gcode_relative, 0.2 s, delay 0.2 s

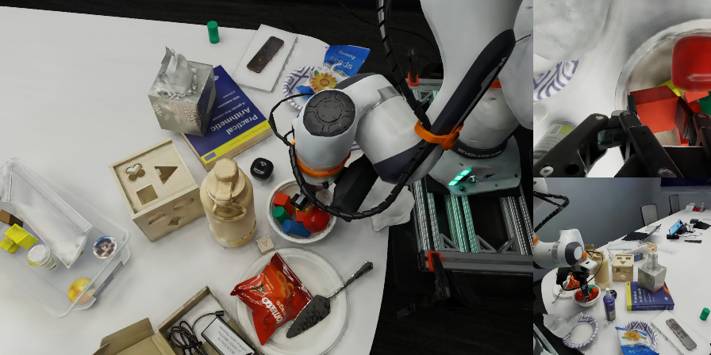R 319 113 71, -4 -11 -99, 54 83 -11, 39. Camera 398 478 848, 2 -45 -89, -100 -5 0

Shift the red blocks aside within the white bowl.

G91 G1 X0.0 Y0.0 Z0.0 A-0.2 B0.0 C-0.2 S0.0
